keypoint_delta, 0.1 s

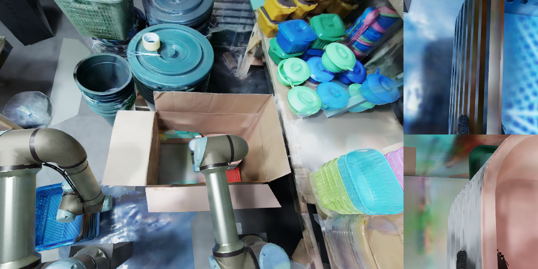R 178 1341 495, 27 93 24, 96 -28 1, 24. L -520 1299 87, -8 96 -28, -97 -15 -21, 20. Camera 1574, 12 90 42, 99 -13 0

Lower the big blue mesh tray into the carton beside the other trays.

R502500512523494498477507498 L500500500520503504481497496
